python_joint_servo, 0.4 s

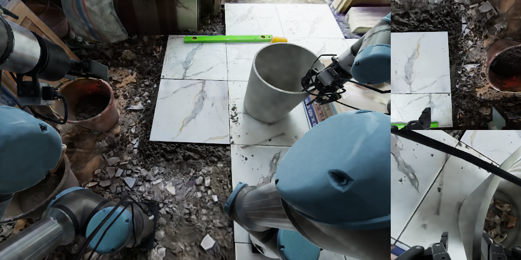R joints 55 -88 105 -103 -82 25, 487 -390 224, 4 15 -99, 86 50 11, 48. L joints 72 -127 113 -104 -82 -16, 374 317 431, 49 -1 -87, 0 100 -1, 87. Camera 68 9 770, 43 5 -90, 6 -100 -2
right.servo_j([0.961, -1.532, 1.826, -1.801, -1.426, 0.429])
right.gripper.move(0.048)
left.servo_j([1.252, -2.220, 1.967, -1.817, -1.427, -0.280])
left.gripper.move(0.087)

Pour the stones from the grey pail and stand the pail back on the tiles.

right.servo_j([0.964, -1.526, 1.835, -1.815, -1.426, 0.430])
